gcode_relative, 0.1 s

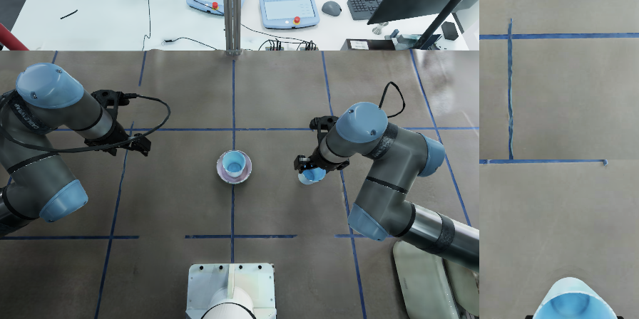R 396 -257 108, 0 0 -100, -1 -100 0, 76. L 434 291 173, 1 0 -100, -2 -100 0, 88. Camera 184 -22 786, 35 -1 -94, -1 -100 0

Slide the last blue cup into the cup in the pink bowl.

T1 G91 G1 X4.0 Y25.9 Z12.3 A0.0 B0.0 C0.0 S36.0
